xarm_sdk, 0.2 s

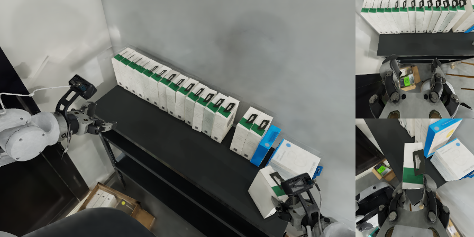R 538 -148 127, 46 68 -58, 83 -56 0, 35. L 400 391 252, 82 -2 -58, -3 -100 0, 80. Camera 163 -51 812, 51 36 -78, 58 -82 0
right.set_servo_cartesian([538.5, -147.5, 127.4, -179.7, -54.8, 55.8])
right.set_gripper_position(250)
left.set_servo_cartesian([400.3, 390.6, 252.1, 180.0, -54.9, -1.5])
left.set_gripper_position(565)

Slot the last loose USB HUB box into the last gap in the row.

right.set_servo_cartesian([538.1, -145.4, 128.6, -179.7, -54.8, 55.8])
right.set_gripper_position(171)
left.set_servo_cartesian([400.4, 390.6, 252.0, 180.1, -55.0, -1.6])
left.set_gripper_position(567)
